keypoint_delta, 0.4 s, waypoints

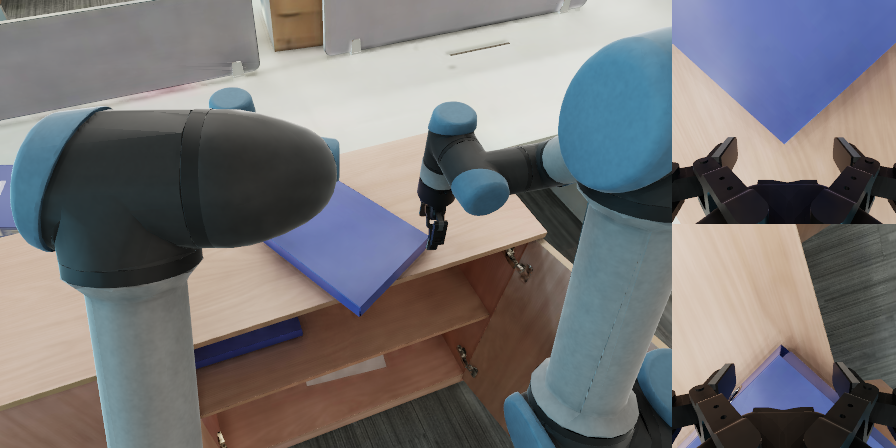R 194 788 653, 0 100 0, 5 0 -100, 85. L -179 787 693, 0 100 0, 5 0 -100, 85. Camera 1263, 0 76 65, 100 0 0

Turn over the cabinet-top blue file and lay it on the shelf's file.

R500525500 L500525500501500500499500500
